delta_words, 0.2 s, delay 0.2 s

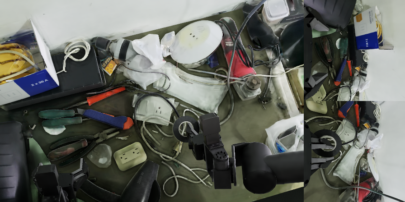R 131 1118 222, -22 72 66, 96 5 27, 25. L -250 1065 119, -9 59 80, 99 0 11, 107. Camera 1199, 0 96 26, 100 0 0

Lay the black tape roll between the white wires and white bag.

R right 115 down 9 near 42 tipnear 11 cw 24 tipright 3 close 25
